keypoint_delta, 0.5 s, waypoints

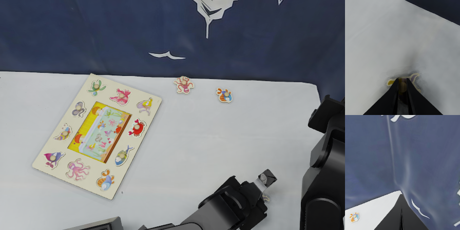R 308 459 290, 44 26 86, 89 0 -46, 0. L 189 718 182, 62 66 42, 58 -2 -82, 11. Camera 747, 0 88 47, 100 0 0

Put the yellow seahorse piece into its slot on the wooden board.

R500500500 L346469643516498407552497396
